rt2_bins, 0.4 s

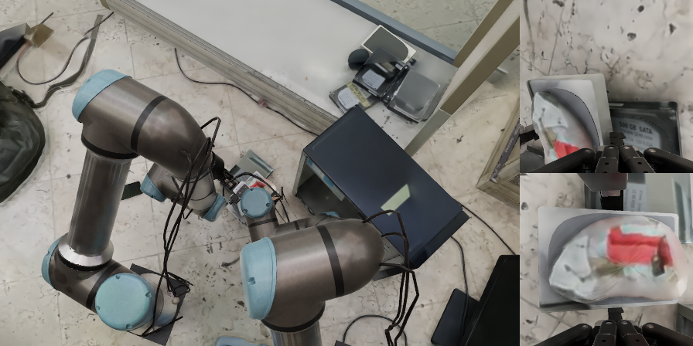R 360 87 65, 17 -4 -99, 90 -41 17, 0. L 411 200 59, 3 -54 -84, 49 74 -46, 0. Camera 69 1 1436, 28 10 -96, 34 -94 0

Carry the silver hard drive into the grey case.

0 121 113 127 127 127 122 255 124 111 128 128 127 121 255
